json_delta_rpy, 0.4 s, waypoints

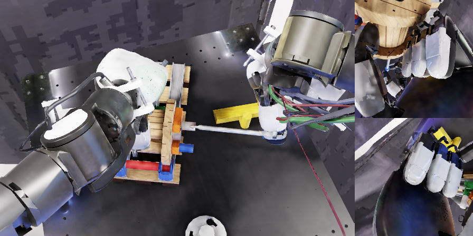R 417 -156 109, -36 37 -85, -80 35 49, 11, tips 33 88 68, 33 51 73, 25 75 6, 39 75 -6, 52 74 -22. L 497 37 115, -7 -24 -97, 93 -37 2, 45, tips 22 -104 71, 21 -32 73, 23 -72 9, 39 -70 -3, 56 -67 -12. Camera 171 74 698, 47 -14 -87, -29 -96 0

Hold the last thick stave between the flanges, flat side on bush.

{"right": {"position": {"x": 2.5, "y": 4.4, "z": 0.0}, "rotation": {"roll": 0.5, "pitch": -0.2, "yaw": 0.6}, "grip": 0.00, "thumb": {"thumb_x": 0.0, "thumb_y": 0.2, "thumb_z": 0.1}, "index": {"index_x": 0.0, "index_y": -0.1, "index_z": 0.1}, "little": {"little_x": 0.0, "little_y": 0.0, "little_z": -0.1}}, "left": {"position": {"x": -0.4, "y": 0.4, "z": 0.0}, "rotation": {"roll": 0.4, "pitch": 0.0, "yaw": -0.2}, "grip": 0.00, "index": {"index_x": -0.1, "index_y": 0.8, "index_z": 0.2}, "middle": {"middle_x": 0.0, "middle_y": 0.0, "middle_z": 0.1}}}
